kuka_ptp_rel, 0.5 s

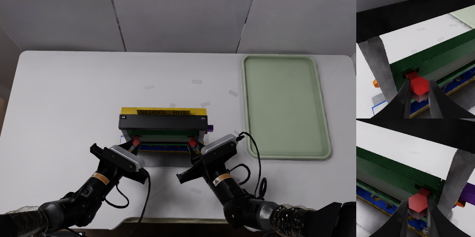R joints 62 94 -26 45 -44 -22, 266 -44 151, 78 44 -44, 49 -87 0, 17. L joints -48 85 -12 -25 -44 11, 263 114 150, 78 -44 -43, -49 -87 0, 17. Camera 32 2 929, 37 0 -93, 2 -100 1

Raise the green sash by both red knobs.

R: PTP_REL {A1 0.93, A2 1.04, A3 -1.47, A4 1.46, A5 -0.01, A6 -0.86}
R: GRIP(0.0)
L: PTP_REL {A1 -1.69, A2 0.90, A3 -1.07, A4 -2.26, A5 -0.15, A6 0.96}
L: GRIP(0.0)
